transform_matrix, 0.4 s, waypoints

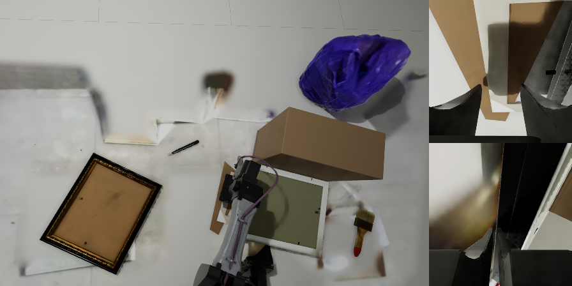R 208 -106 12, 80 -19 -56, 56 -8 83, 5. L 396 41 22, -1 1 -100, -32 -95 0, 46. Camera 451 209 893, 19 -13 -97, -2 -99 13
right matrix: 0.202 0.558 0.805 0.208 0.979 -0.081 -0.190 -0.106 -0.041 0.826 -0.562 0.012; gripper: 0.005
left matrix: 0.947 -0.321 -0.006 0.396 -0.321 -0.947 0.006 0.041 -0.008 -0.004 -1.000 0.022; gripper: 0.046

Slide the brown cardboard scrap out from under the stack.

right matrix: 0.256 0.555 0.791 0.215 0.966 -0.132 -0.220 -0.108 -0.018 0.821 -0.570 0.006; gripper: 0.022
left matrix: 0.952 -0.307 -0.016 0.393 -0.306 -0.952 0.014 0.045 -0.020 -0.008 -1.000 0.008
